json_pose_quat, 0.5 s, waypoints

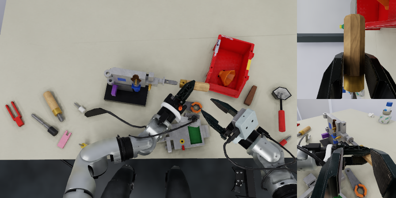R 299 -147 184, 62 78 -12, 78 -62 0, 35. L 381 -111 102, 82 -57 0, 1 2 -100, 24. Camera 137 -6 823, 26 2 -97, 8 -100 0
{"right": {"position": [0.299, -0.147, 0.184], "rotation": [0.290, -0.674, -0.325, -0.596], "gripper": 0.035}, "left": {"position": [0.381, -0.111, 0.102], "rotation": [0.333, -0.323, 0.630, -0.623], "gripper": 0.024}}

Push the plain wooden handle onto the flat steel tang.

{"right": {"position": [0.298, -0.146, 0.184], "rotation": [0.293, -0.673, -0.325, -0.596]}, "left": {"position": [0.382, -0.104, 0.101], "rotation": [0.332, -0.321, 0.633, -0.622], "gripper": 0.010}}
